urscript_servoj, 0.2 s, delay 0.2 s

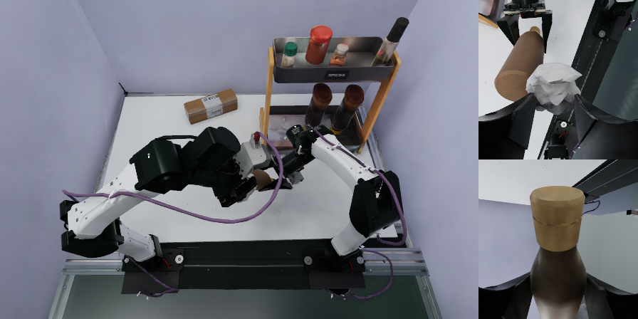R joints 23 94 73 -70 -58 88, 199 -42 210, -33 76 -56, -91 -41 -2, 59. L joints -70 83 112 -76 1 1, 114 14 352, 25 -66 -71, -93 -36 0, 49. Camera -161 19 949, 51 0 -86, 0 -100 0
servoj([0.3990, 1.6386, 1.2822, -1.2152, -1.0061, 1.5431]) # right
rq_move(98) # right
servoj([-1.2153, 1.4432, 1.9617, -1.3263, 0.0258, 0.0146]) # left
rq_move(124) # left

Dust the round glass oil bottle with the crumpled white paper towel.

servoj([0.3967, 1.6387, 1.2800, -1.2097, -0.9970, 1.5335]) # right
rq_move(205) # right
servoj([-1.0335, 1.4538, 1.9366, -1.3251, 0.0362, 0.0149]) # left
rq_move(239) # left
